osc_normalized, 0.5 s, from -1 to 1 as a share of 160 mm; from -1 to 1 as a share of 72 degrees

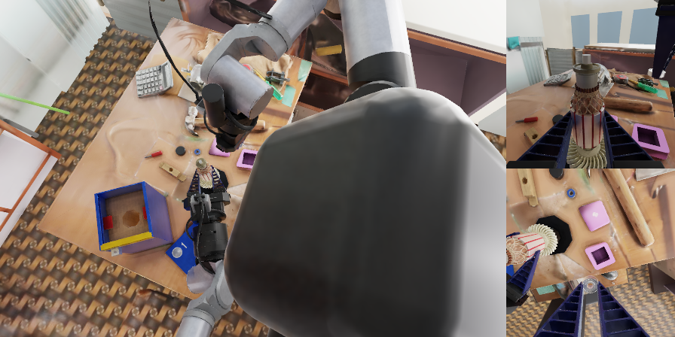R 255 -267 182, 10 -3 -99, -32 -95 0, 20. L 330 -184 137, 42 -91 0, -91 -42 1, 38. Camera 131 17 889, 9 -31 -95, -96 -29 0

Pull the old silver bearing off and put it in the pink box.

[-0.064, -0.077, -0.419, -0.002, -0.002, -0.151, 1.00, 0.000, 0.000, 0.000, 0.000, 0.000, 0.000, 1.00]
